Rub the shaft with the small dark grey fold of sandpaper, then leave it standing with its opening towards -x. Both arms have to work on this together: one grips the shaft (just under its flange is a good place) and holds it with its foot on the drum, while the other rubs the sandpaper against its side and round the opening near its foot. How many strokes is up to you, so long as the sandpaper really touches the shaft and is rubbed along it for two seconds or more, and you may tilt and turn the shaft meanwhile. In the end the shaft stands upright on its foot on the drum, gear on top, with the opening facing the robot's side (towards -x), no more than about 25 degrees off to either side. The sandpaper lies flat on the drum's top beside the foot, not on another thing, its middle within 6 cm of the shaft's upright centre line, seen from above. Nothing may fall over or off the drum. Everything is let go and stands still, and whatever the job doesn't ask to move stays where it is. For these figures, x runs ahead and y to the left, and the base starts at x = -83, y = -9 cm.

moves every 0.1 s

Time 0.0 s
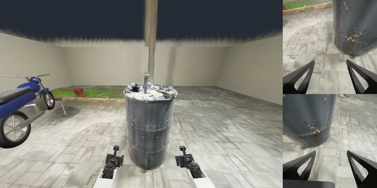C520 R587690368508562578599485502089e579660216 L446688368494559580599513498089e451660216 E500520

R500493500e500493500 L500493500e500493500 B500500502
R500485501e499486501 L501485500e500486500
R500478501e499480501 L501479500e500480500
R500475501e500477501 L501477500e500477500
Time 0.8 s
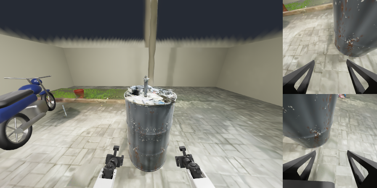C520 R589688367508563578599485502089e580657216 L447686368494560580599513498089e453658216 E500520

R500474501e499476500 L502476500e501476500
R500475500e500477500 L501476501e501477501
R500476500e500477500 L502476501e501477501
R500476500e500477500 L502476500e501477500
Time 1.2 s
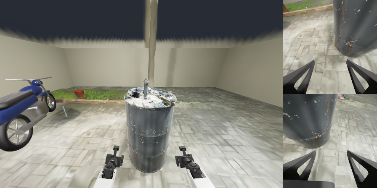C520 R589691364508562578599485502089e580661212 L447689365494560580599513497089e452661213 E500520

R500476500e500477500 L502476500e501477500
R500477500e500477500 L502476500e501477500
R500476501e500477500 L502476500e501477500
R500476500e500476500 L502476500e501477500
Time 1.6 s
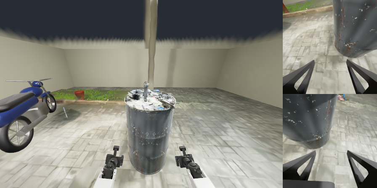C520 R585689364508562578599485501089e576659213 L444687366495560580599513497089e448659214 E500520

R500477500e500476500 L502476500e501476500
R500477500e499477500 L501476500e501477500
R500477500e499477500 L501477500e500477500
R500477500e500477500 L500477500e500477500
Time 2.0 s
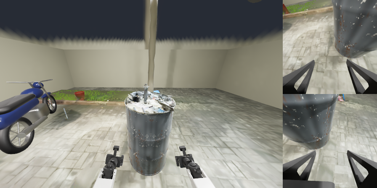C520 R591689365508562578599485502089e583659214 L449687366494560580599513498089e455659214 E500520

R500477500e500477500 L500476500e500477500
R501477500e500477500 L501476500e500477500
R501477500e500476500 L501476500e500476500
R500477500e500476500 L500476500e500476500
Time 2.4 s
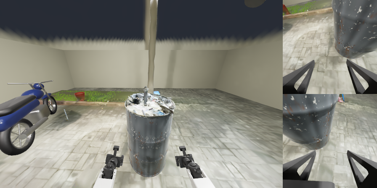C520 R588690365508562578599485502089e579660214 L446688367494560580599513497089e451660215 E500520

R500476500e500477500 L500476500e500477500
R500476500e500477500 L501477500e501477500
R500477500e500477500 L501477500e501477500
R500477500e500477500 L500476500e500477500
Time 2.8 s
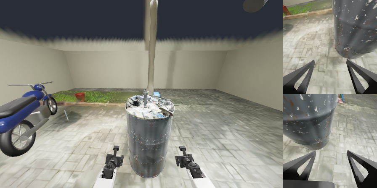C520 R585691370508562578599485501089e575661218 L443689371494560580599513497089e447661219 E500520

R500477500e500477500 L500476500e500477500
R500477500e499477501 L500476501e500477500
R500476500e500477500 L500476500e500477500
R500476501e500476501 L501476500e500476500
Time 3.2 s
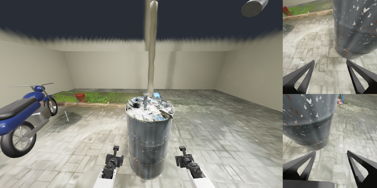C520 R585688366507562578599485502089e577658215 L443686367494560580599513498089e449658214 E500520

R501476500e500476500 L501477500e500476500
R500477500e500477500 L500476500e500477500
R500477500e500477500 L500476500e500477500
R501477500e500477500 L500477500e500477500
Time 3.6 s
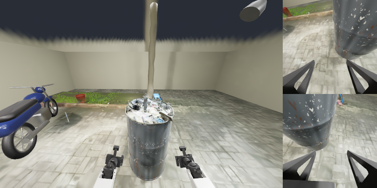C520 R588689363508562578599485502089e580659212 L447687364494560580599513498089e452659212 E500520

R501477500e500477500 L501476500e501477500
R500477500e500477500 L501477500e500477500
R500477500e500477500 L500476500e500477500
R500477500e500476500 L500476500e500476500
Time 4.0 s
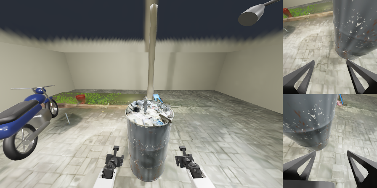C520 R586689365508562578599485501089e576659214 L445687368495560580599513497089e448659215 E500520

R500477500e500476500 L501476500e501476500
R500476500e500477500 L500476500e500477500
R500476500e500477500 L500477500e500477500
R500477500e500477500 L500477500e500477500
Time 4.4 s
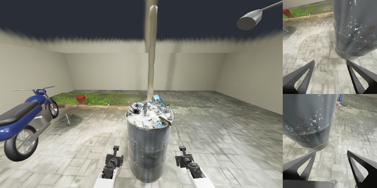C520 R587685368507562578599485503089e579655216 L445683368493560580599513498089e452656215 E500520

R501477500e500477500 L500476500e500477500
R500479500e499479500 L500478500e500479500
R500486500e500486500 L500485500e500486500
R500492500e500492500 L501492500e500492500
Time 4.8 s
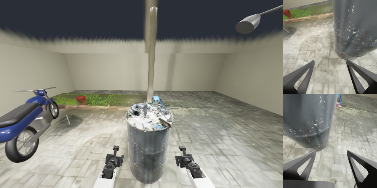C520 R587691369506562578599485503089e581661217 L445689368493559580599513499089e453661215 E500520

R500497500e500496500 L500496500e500496500
Re500498500 L500498500e500498500
R501498500e500498500 L501498500e500498500
R501498500
R500498500 L500498501
R500498500 L500498500
R500498500 L500498500
hold
R500498500 L500498500
L500498500
R500498500 L500498500
R500498500 L500498500
R500498500 L500498500
R500498500 L500498500
R500498500 L500498500
R500498500 L500498500
R500498500 L500498500
R500498500 L500498500
R500498500 L500498500
R500498500 L500498500
R500498500 L500498500
R500498500 L500498500
R500498500 L500498500
R500498500 L500498500
R500498500 L500498500
R500498500 L500497500
R500498500 L500498500
R500498500
R494486500499492500500 L510484497503500499500
R489474500497485499500 L520471493506500499500
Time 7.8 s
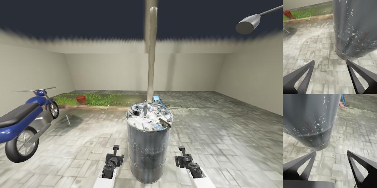C520 R583690368500564577599487511089e584660218 L446685368493557582599513500089e454661215 E500520

R492464501497481498493 L526463490508500498500
R497461504498482497493 L530467488507501498500
R495462504498482497492 L527467488507500499500
R491464503498481497495 L525464490508500499500
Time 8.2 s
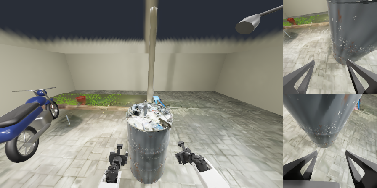C520 R579677368481568571592486537079e604656223 L457672364494548587599511500089e459661209 E500520

R491465502498481498493 L525464490508500498500
R494465502498482498500 L525465489507500498500
R494464503498482497493 L524465489507500499500
R492463504497482497495 L525464490508500499500e505497489
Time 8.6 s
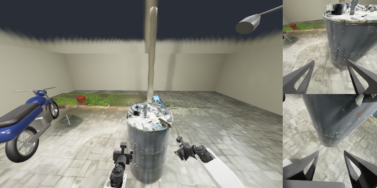C520 R573666367464571560578488561070e621647231 L468658360495539592600509501089e465661204 E500520

R493462504498482498493 L524465490508500498500e503497491
R494461505499482498500 L524465490508500498500
R493463504498482497494 L523465490507500499500
R492463504498482498500 L524465490507500499500
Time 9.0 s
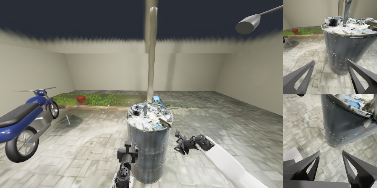C520 R568654367451575544558491581062e634636243 L478645357497529596600507502089e467661201 E500520

R494462506499482498493 L526464490508500498500e502497496
R494463506498483498495e522463534 L523465490508500498500e499498497
R493463505498482498493 L523465490507501499500
R497472505500489499500e510476523 L512477494504500500500e493499502
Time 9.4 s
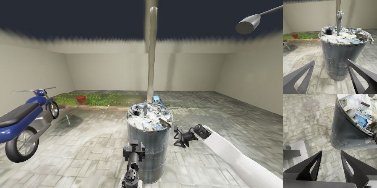C520 R564643367443577529538493592053e641625255 L488632353498520598600504501089e468660200 E500520

R497470506500489499500 L513477494505499499500
R497482502499492499500e503485516 L509485497504500500500e488499505
R499490503500497499500e501492508 L504489499e483500507
R497482503500492500500 L509481497504500500500
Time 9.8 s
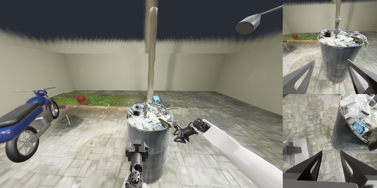C520 R562637367441577522528495596051e642620261 L492628351498516599600503502089e464661201 E500520

R495487500498492500500e500489513 L505482497504499501500e489499507
R499487505e500491509 L506488499e486499508
R502492505e501496502 L500496501e480499510
R496486500499493499500 L506484498503500500500
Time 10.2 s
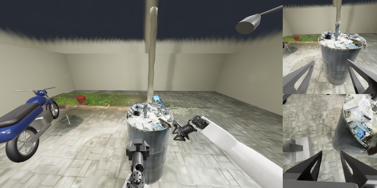C520 R561634367439578516521496598051e642617265 L494625350497513599600503503089e459661204 E500520

R496488499499492499491e500489512 L509483497503500500500e491499508
R499486505501497500491e500492508 L507488498e488498509
R498479505500493500500 L509481497504500500500
R496485501499493499500e498490513 L505483498504500501500e491498509
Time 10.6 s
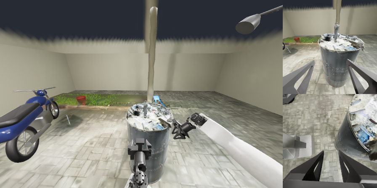C520 R560630367439579508511499599042e641614269 L497620349497510599600503503089e456661207 E500520

R498488504501497499500e499493508 L506488499e488498510
R495480503500492500500 L510481497504500499500
R495487500499492500500e497489513 L507483497504499500500e492498511
R496488505e498492508 L505488498e488497512
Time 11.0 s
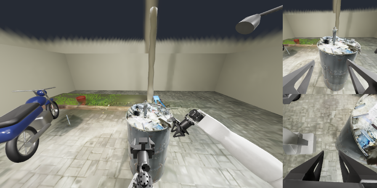C520 R558626368439579503503499600042e640611273 L502615348498506600600501502089e453661210 E500520

R494481503500493500500 L510481497504501499500
R495486499498493499500e497488513 L506483498504500501500e493498512
R497488504e499491508 L504487499e489497513
R495480503500492500500 L511481496504500499500
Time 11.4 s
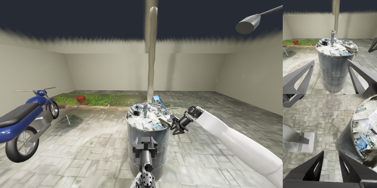C520 R557622367439580496495501600042e639608277 L504611347498503600600501502089e450661214 E500520

R495485500499492500500 L508483497504500500500
R496489503501497500500 L505488499
R498493502 L500495500
L499497500
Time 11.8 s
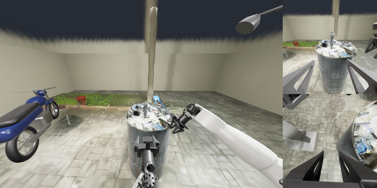C520 R555619368440579493489501599042e638607280 L507608346498500600600500502089e450661216 E500520

L500497500
L500497500
L500497500
L500497500
L500497500
L500497500
L500498500
L500498500
hold
hold
hold
hold
L500498500
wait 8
L500498500 B505499500
B510499500
B515499500
B519498500
B521498500
B521497500
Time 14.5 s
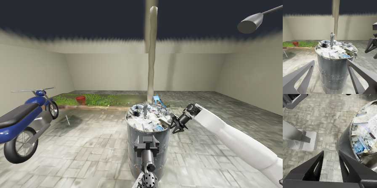C519 R554614369440579494490500600042e636601280 L505603348500500600600500500089e448656218 E500520

B521497500
B521497500
B521497500
B521497500
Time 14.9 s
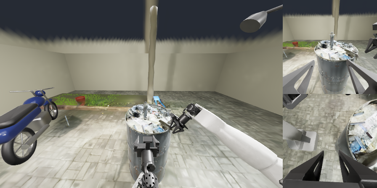C520 R555620365440579494491500600042e636608276 L505609345500500600600500500089e447662216 E500520

B521497500
L500498500 B521497500
B522497500
B522497500
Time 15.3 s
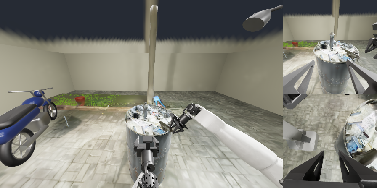C520 R552615364440579494491500600042e633603276 L503604344500500600600500500089e445657214 E500520

B522497500
L500498500 B521497500
B521497500
B521497500
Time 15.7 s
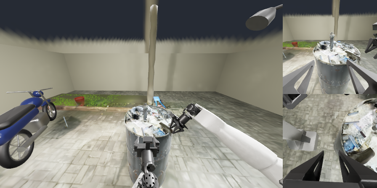C520 R556614367440579494490500600042e638602279 L507603346499500600600500501089e450656217 E500520

B521497500
B521497500
L500498500 B521497500
L500498500 B521496500
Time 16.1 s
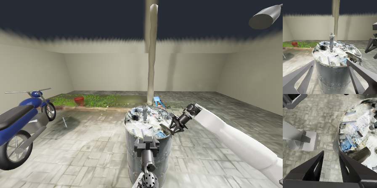C520 R554618367440579495492500600042e634606277 L505607346501500600600500499089e445660218 E500520

L500498500 B522496500
B522496500
B522497500
B521497500
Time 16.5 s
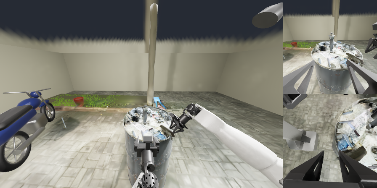C520 R557617367440579494491500600042e638605279 L508607347500500600600500500089e450660217 E500520

L500498500 B521497500
L500498500 B521497500
L500498500 B521497500
B521497500
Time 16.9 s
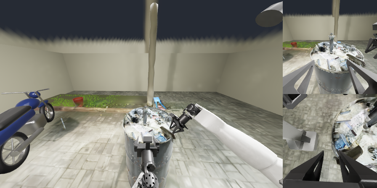C520 R557618366440579493490500599042e640606278 L508607344499500600600500501089e452660214 E500520

L500498500 B522497500
L500498500 B522497500
L500498500 B522497500
L500498500 B521497500
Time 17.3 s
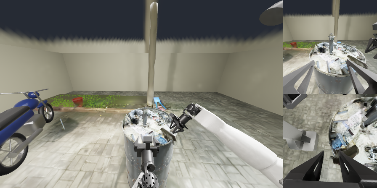C520 R557617366440579494490500600042e639605278 L508606345499500600600500501089e451659216 E500520

B521497500
L500498500 B521497500
B521497500
B521497500
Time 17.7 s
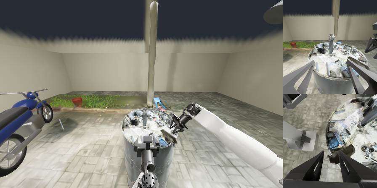C520 R554617366440579494491500600042e636605277 L505606345500500600600500500089e447660216 E500520

B521497500
B521497500
B521497500
L500498500 B522497500
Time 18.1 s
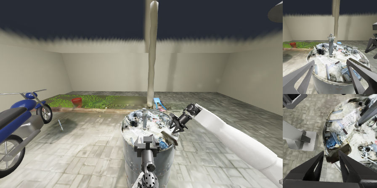C520 R557617366440579494490500600042e639605278 L508606345500500600600500500089e450659216 E500520

B522497500
B522496500
B522496500
B521496500
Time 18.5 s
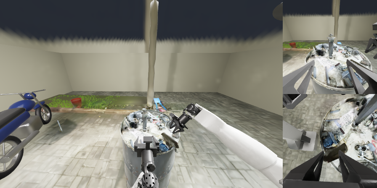C519 R559618366440579493489500599042e642606279 L511607345499500600600500501089e454660215 E500520

B521497500
B521497500
L500498500 B521497500
B521497500
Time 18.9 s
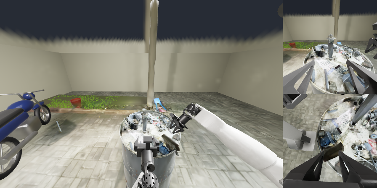C520 R555613367440579494490500600042e637601278 L506602346499500600600500501089e449655216 E500520

L500498500 B521497500
B521497500
L500498500 B521497500
B522497500
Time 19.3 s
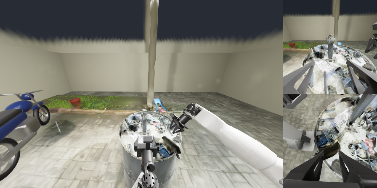C520 R555620367440579494491500600042e636608278 L506609346500500600600500500089e448662217 E500520

B522497500
L500498500 B522497500
L500498500 B522497500
B521497500
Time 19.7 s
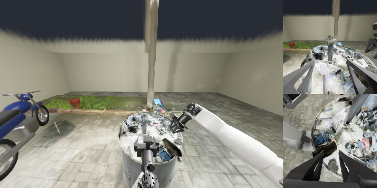C521 R561620365440579493490500599042e643608278 L512610344499500600600500501089e455663214 E500520

L500498500 B521497500
L500498500 B521497500
L499498500 B521497500
L500498500 B521497500
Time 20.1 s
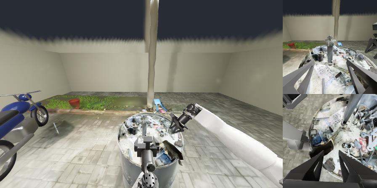C520 R558617371440579494490500599042e640605283 L509606349499500600600500501089e452659220 E500520

B521497500
B521497500
L500498500 B521497500
L500498500 B522496500
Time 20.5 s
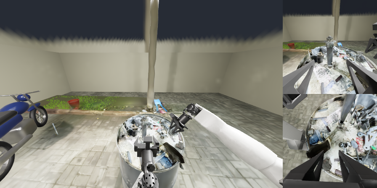C521 R557617365440579494491500600042e638605276 L508606344500500600600500500089e450659215 E500520

B522496500
L500498500 B522496500
B517497500
B511498500
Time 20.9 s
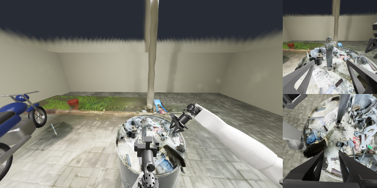C520 R557617368440579494490500600042e639605280 L508607347499500600600500501089e450660217 E500520

B507498500
L500498500
L500498500
L500498500
L500498500
L499499513500498500500
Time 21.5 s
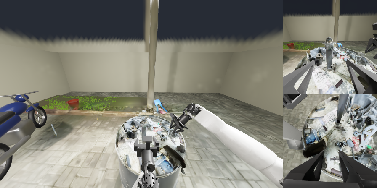C520 R557618366440579494490500600042e638606278 L508608346499500600600501501089e451661216 E500520

L499499523
L499499527500497500500
L501497516e521499505
L502498512e522499501
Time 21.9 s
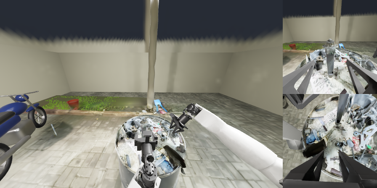C520 R557618366440579494490500600042e638606278 L506607354496499600600501504089e455661222 E500520

L501500511499498499500
L501502512
L501500511
L500497509
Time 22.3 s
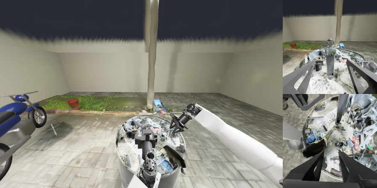C520 R557618366440579494490500600042e638606278 L507608358495500600600501505089e459661223 E500520

L500497508500499499500e511498504
L501499508e512498503
L502500508
L501500506
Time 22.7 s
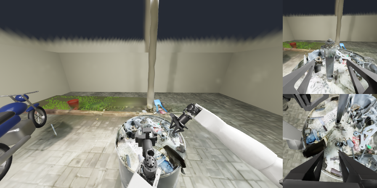C520 R557618366440579494490500600042e638606278 L507608360494500600600500506089e462661224 E500520

L499498504
L500498502
L501498501
L501498500
L501498500
L501498501
hold
hold
hold
hold
hold
hold
hold
L500498500
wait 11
L499499511
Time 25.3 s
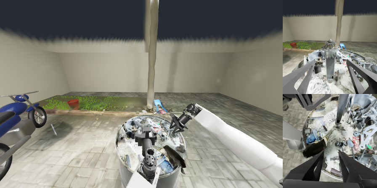C520 R557618366440579494490500600042e638606278 L507609362494500600600500506089e462661225 E500520

L499500520499501501500
L498499523
L498495519501501500500
L500497515501502500500
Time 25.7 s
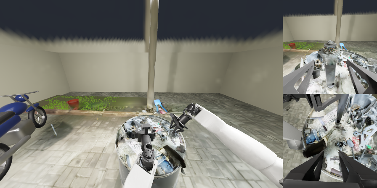C520 R557618366440579494490500600042e638606278 L506609369496501600600501504089e462660231 E500520

L499497512
L498497510
L499497509500501500500
L500497508
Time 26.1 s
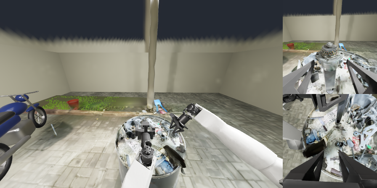C520 R557618366440579494490500600042e638606278 L506609373498501600600501502089e462659234 E500520

L499497508
L498497508
L499497506500501500500
L499497502
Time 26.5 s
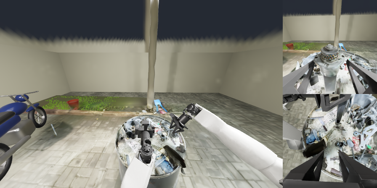C520 R557618366440579494490500600042e638606278 L506609376498501600600501502089e462659236 E500520

L499497500
L498498500
L499498500
L499498500
L499497500
L499497500
L500498500
hold
L500498500
L500498500
L500498500
L500498500
L500498500
L500498500
L500498500
L500498500
L500498500
L500498500
L500498500
hold
L500498500
L500498500
hold
L500498500
L500498500500500500460
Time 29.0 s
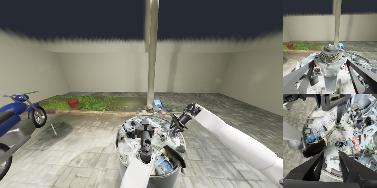C520 R557618366440579494490500600042e638606278 L506609376499501600600501501082e461659236 E500520

L500498500500500500460
L500498500500500500460
L500498500500500500460
L500498500500500500460
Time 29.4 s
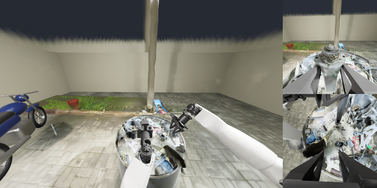C520 R557618366440579494490500600042e638606278 L506609376498501600600501502047e461659236 E500520

L500498500500500500460
L500498500500500500460
L501498500500507500490
L502498500500514500490
